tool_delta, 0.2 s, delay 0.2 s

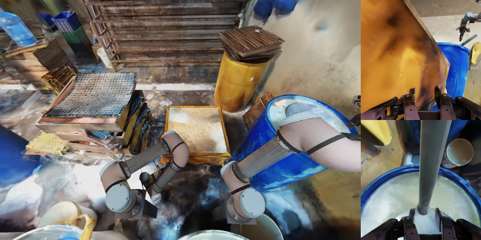R 923 611 439, 0 100 0, -97 0 -22, 41. L -51 1180 436, 89 -12 44, 41 -23 -88, 40. Camera 1724, -2 78 62, 100 2 0

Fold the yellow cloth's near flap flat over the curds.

R500500500500500500499 L514515487488497482501
